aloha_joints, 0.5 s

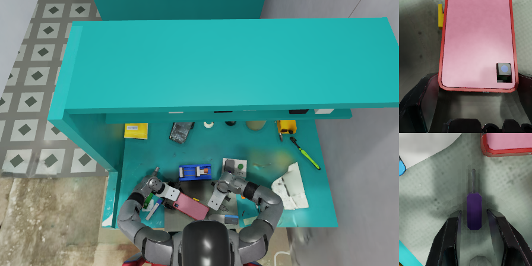R joints -54 -40 72 6 -17 -6 68, 196 -72 18, -21 13 -97, 52 85 0, 24. L joints -39 48 -56 34 -10 -31 -70, 191 101 14, -33 -59 -74, -88 48 0, 70. Camera 9 27 1188, 39 -2 -92, -3 -100 1
[-0.679, 0.832, -0.984, 0.585, -0.170, -0.546, -1.229, 0.86, -0.941, -0.693, 1.253, 0.100, -0.305, -0.113, 1.187, 0.30]

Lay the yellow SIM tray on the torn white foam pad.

[-0.679, 0.832, -0.984, 0.585, -0.170, -0.546, -1.229, 0.67, -1.026, -0.634, 1.202, 0.023, -0.211, -0.012, 1.315, 0.44]
